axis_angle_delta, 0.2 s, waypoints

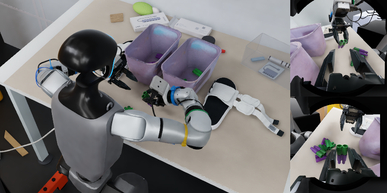R 246 -25 89, -9 90 -43, 95 21 23, 29. L 251 45 109, 1 -97 -24, -99 3 -15, 39. Camera -405 -450 929, 57 37 -74, 55 -83 0

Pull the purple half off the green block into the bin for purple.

right position: 0.1 1.2 0.9; rotation: 0.79 0.43 -0.44 13.1; gripper: 0.0
left position: -0.2 -1.5 -3.5; rotation: -0.86 -0.07 0.50 8.7; gripper: 4.0
